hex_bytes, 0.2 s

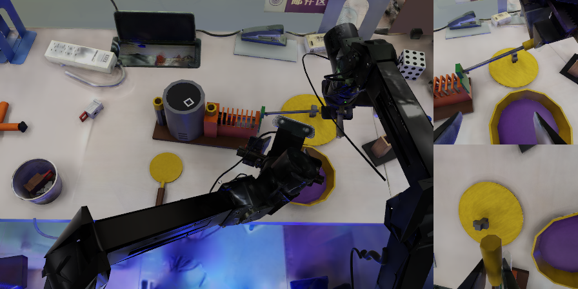R 259 688 459, 10 97 24, -5 25 -97, 15. L 151 675 359, 33 50 80, 92 0 -38, 75. Camera 840, 1 88 47, 100 -1 0

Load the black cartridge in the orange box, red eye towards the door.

8648037FC7F97EE803FFF800800800800800800232
